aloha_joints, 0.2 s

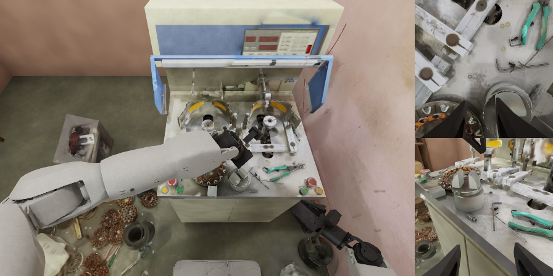R joints 36 -12 -15 101 -9 16 55, 330 -264 93, 70 69 -19, 71 -71 2, 53. L joints 47 31 -80 -99 70 53 -21, 512 -70 144, 28 -37 -89, -81 -59 -1, 29. Torso joints -135. Base. Head 0 58. Camera 160 60 831, 53 0 -85, 0 -100 0
[0.817, 0.547, -1.399, -1.721, 1.214, 0.923, -0.371, 0.32, 0.627, -0.208, -0.267, 1.763, -0.162, 0.285, 0.952, 0.59, -0.135, 0.000, 0.000, 0.000, 0.000, 1.010]

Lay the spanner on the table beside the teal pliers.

[0.778, 0.598, -1.384, -1.771, 1.318, 0.867, -0.505, 0.33, 0.627, -0.208, -0.267, 1.763, -0.162, 0.285, 0.952, 0.60, -0.135, 0.000, 0.000, 0.000, 0.000, 1.011]
